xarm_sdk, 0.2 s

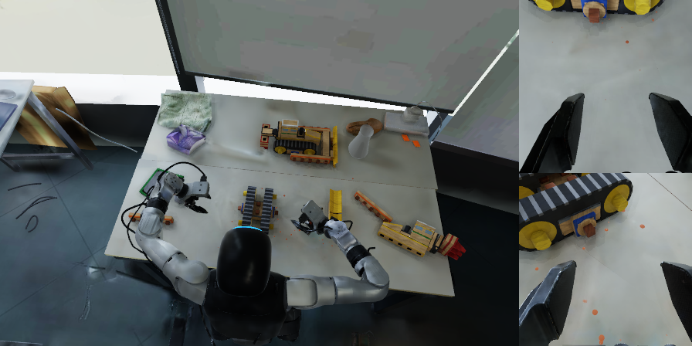R 296 -153 79, 55 63 -55, 78 -62 8, 65. L 312 178 77, -4 -62 -79, -100 4 2, 50. Camera -153 -39 1107, 51 3 -86, 7 -100 0
right.set_servo_cartesian([295.9, -152.7, 79.2, 171.3, -56.1, 59.1])
right.set_gripper_position(670)
left.set_servo_cartesian([311.6, 178.4, 76.5, 178.5, -38.2, -91.3])
left.set_gripper_position(518)

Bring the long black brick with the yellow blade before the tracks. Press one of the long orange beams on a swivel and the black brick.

right.set_servo_cartesian([290.9, -173.7, 89.0, 169.5, -59.1, 53.7])
right.set_gripper_position(681)
left.set_servo_cartesian([307.8, 219.9, 90.2, 180.8, -32.0, -91.8])
left.set_gripper_position(514)
